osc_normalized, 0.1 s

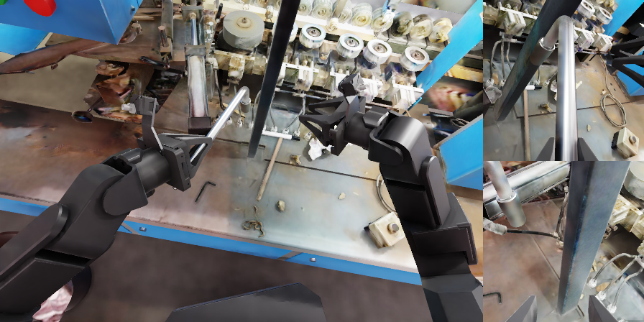R 511 -143 354, 71 54 -45, 63 -77 7, 32. L 458 75 377, 52 -79 -32, -61 -61 51, 14. Camera 230 88 766, 42 -16 -89, -18 -98 9

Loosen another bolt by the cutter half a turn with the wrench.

[-0.007, 0.084, 0.030, -0.040, -0.030, 0.013, 0.25, 0.008, 0.015, -0.036, -0.024, -0.025, -0.066, 1.00]
